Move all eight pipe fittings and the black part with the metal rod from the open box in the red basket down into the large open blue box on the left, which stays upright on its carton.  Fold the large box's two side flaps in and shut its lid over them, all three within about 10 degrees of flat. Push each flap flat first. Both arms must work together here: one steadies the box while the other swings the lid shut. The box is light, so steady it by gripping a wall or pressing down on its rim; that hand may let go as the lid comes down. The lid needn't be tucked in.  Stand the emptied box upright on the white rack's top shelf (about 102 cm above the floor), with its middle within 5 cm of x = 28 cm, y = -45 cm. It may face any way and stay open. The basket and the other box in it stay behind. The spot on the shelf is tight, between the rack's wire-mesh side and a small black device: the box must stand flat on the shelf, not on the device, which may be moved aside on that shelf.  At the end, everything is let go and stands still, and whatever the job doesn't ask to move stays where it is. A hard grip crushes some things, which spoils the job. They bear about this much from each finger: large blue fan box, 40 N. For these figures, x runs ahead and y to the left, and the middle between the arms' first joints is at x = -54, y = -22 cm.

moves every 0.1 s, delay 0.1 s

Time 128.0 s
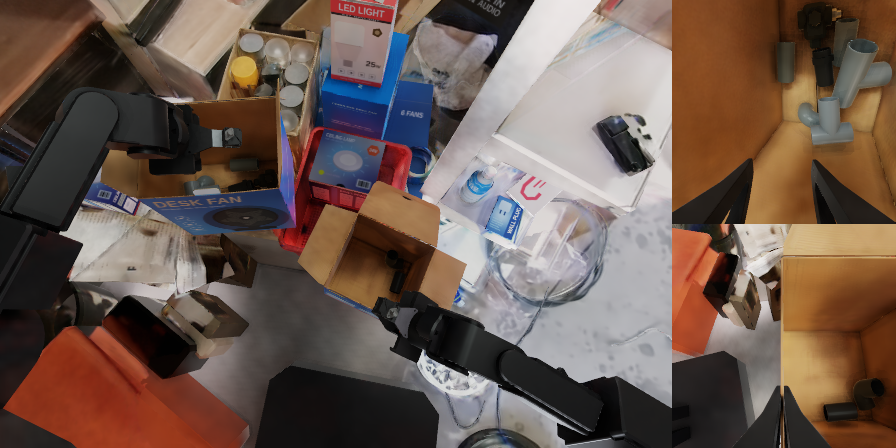C574 R510670256438572530542499591002e611638208 L431637325495593536503536407041e404577242

L522437479512503498500
L536448469509502498500e479489479
L549465459505505500500e486493485
L557474455504505499500
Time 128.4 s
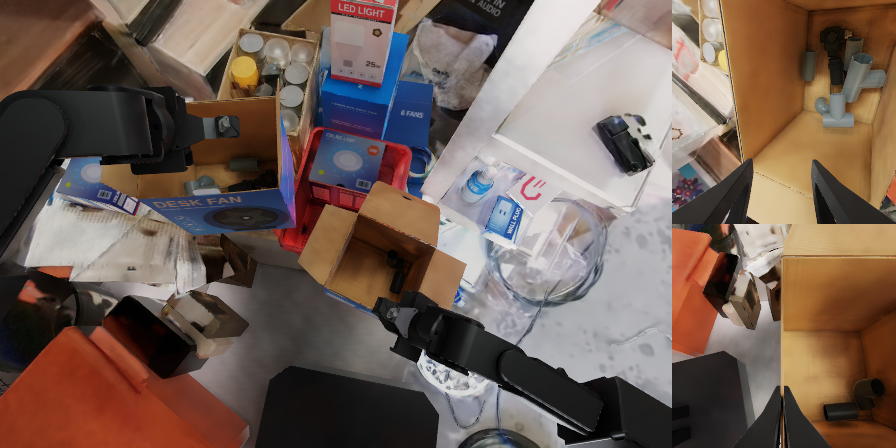C574 R510670256438572530542499591002e611638208 L439619317495589546505546411041e397571235

L557481456503508501500
L559487457501511501500
L558495465495523504500
L562498470491537507500e535479515
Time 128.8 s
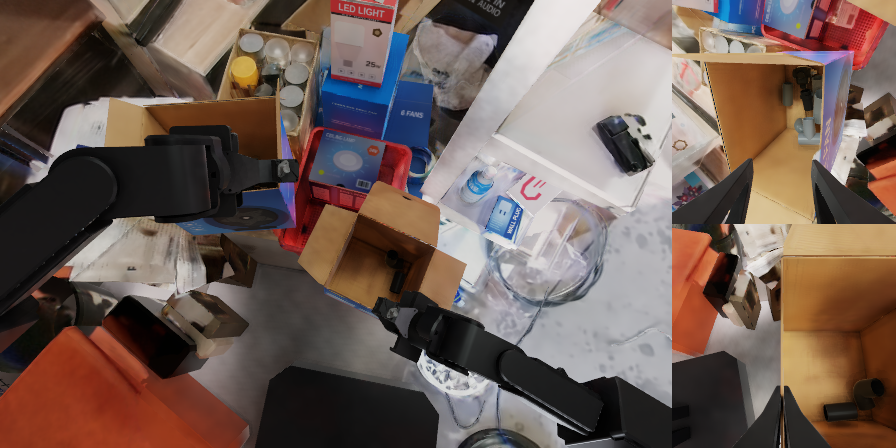C574 R510670256438572530542499591002e611638208 L462616298500590543488543410041e401567236

L559501480490537506500e544482520
L553504486490535507500
L552511488490534507500
L553516488489533506500
